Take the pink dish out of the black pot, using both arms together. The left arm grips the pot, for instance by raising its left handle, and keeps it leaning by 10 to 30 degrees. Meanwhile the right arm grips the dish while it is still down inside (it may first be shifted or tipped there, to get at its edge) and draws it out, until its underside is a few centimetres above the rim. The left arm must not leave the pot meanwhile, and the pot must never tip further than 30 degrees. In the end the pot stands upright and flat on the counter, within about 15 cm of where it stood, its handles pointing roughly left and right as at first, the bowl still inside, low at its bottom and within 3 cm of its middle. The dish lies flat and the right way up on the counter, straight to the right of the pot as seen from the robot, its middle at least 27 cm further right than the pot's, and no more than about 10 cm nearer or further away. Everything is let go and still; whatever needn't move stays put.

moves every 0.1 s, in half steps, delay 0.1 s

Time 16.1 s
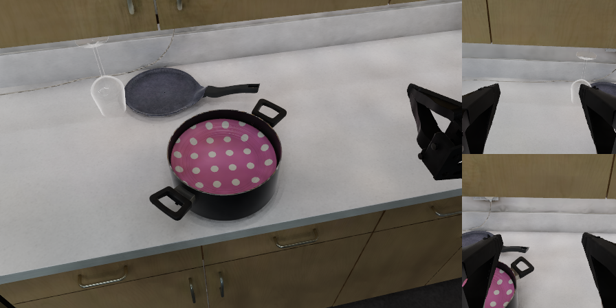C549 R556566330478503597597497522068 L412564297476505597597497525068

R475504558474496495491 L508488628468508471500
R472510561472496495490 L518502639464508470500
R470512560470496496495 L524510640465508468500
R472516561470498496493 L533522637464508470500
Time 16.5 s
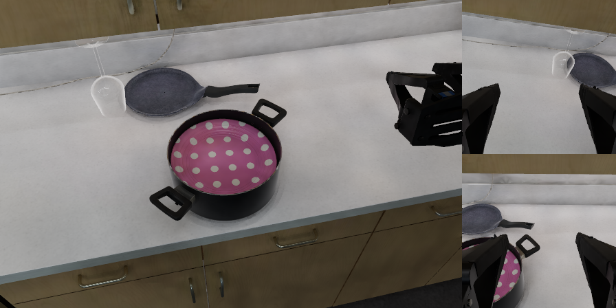C549 R552570339476521595597499524056 L413567320483531594596484523068

R472516559470498496495 L540530634466508471500
R473520557472500495492 L550540627466508473500
R473522557472500495494 L557548622466508473500
R473524555473500493493 L564554612465508475500
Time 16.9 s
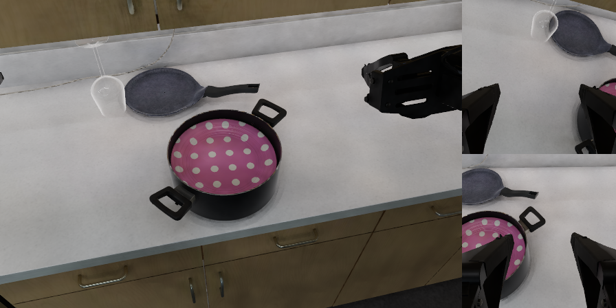C549 R548576349477541588597501524047 L420578343494556583593472525068

R476524554473500493495 L569560602465508475500
R474526551473500493493 L572566589467510477500
R475526549475502493495 L577566580468510479500
R476528545475502493493 L580572568470510480500
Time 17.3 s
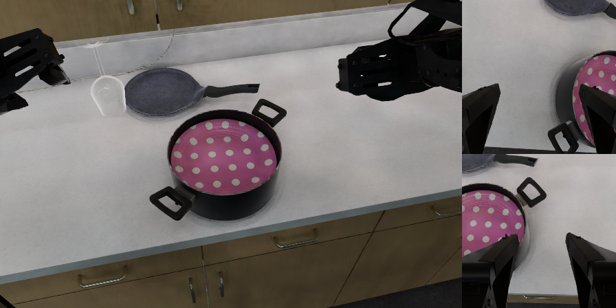C549 R544584357480557579597501524040 L430593359506573568589466529068

R478528544477502494495 L582574558470510480500
R482522539481502495494 L585578547468510481500
R483518533485502494500 L588580535468510481500
R485508525489502495500 L585574522471510484500
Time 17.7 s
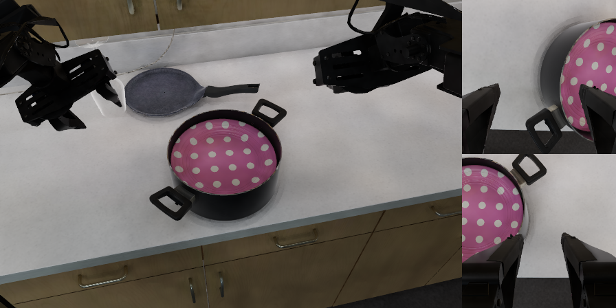C549 R541595364485573567598500522031 L445618369520588544586463536068

R488500522493502496500 L581566515474510487500
R492490516 L573552506478510488500
R493484513502500501500 L564540502482508489500
R493478511 L549518500488506491500
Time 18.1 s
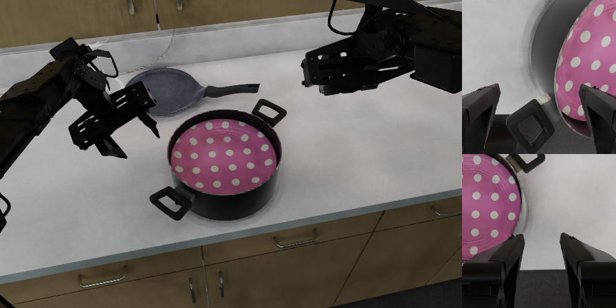C549 R539599366488578561598499520030 L458638369529593523585464540068

R496474509 L539506500491506494500
R496472509506498502500 L530486506497506495500
R496472507506498502500 L521476507
R496472507508500502500 L513460512507502498500
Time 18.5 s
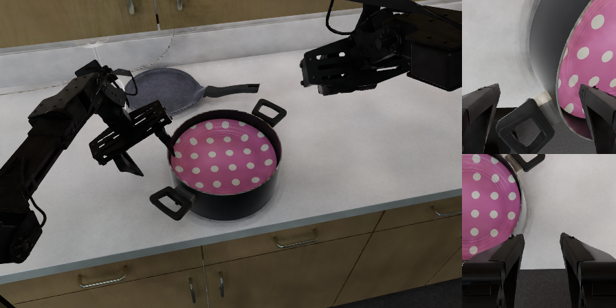C549 R539600367488579560598499520030 L464647367532594512585466541068

R494470507508500502500 L511454515509502498500
R497474505506500502500 L509452515509502498500
R497478503 L506450516511500499500
R499486502 L507450514511500499500
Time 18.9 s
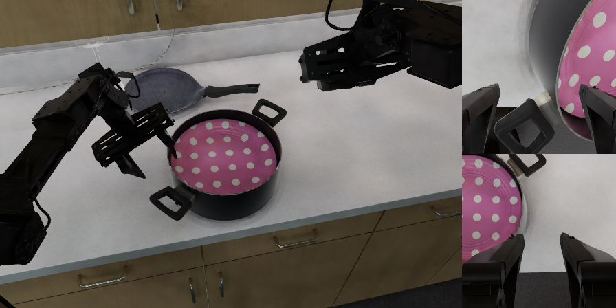C549 R539598368488578562598499520030 L464648367532594511585466541068

R500494500 L507450514511502499500
L505452512509502498500
L506458510507500498500
L502468509
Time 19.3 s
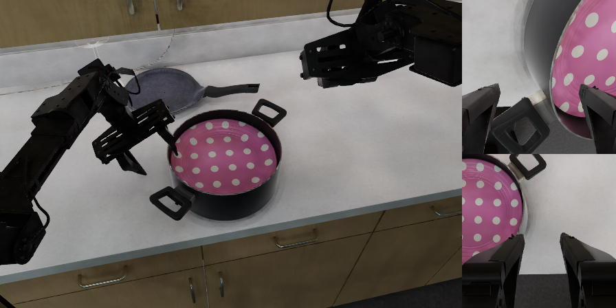C549 R539596368488577562598499520030 L465646368533594513584465541068

L500482506
L501490504
L499496502
hold
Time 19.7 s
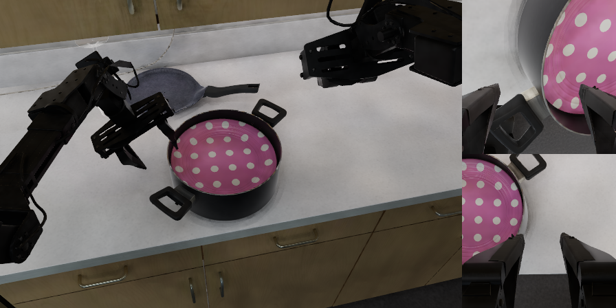C549 R539596368488577562598499520030 L465643368533593514584464540068

hold
hold
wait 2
R491518502493502511500 L500530492497502505500
R483536504489502520500 L498562483495502513500
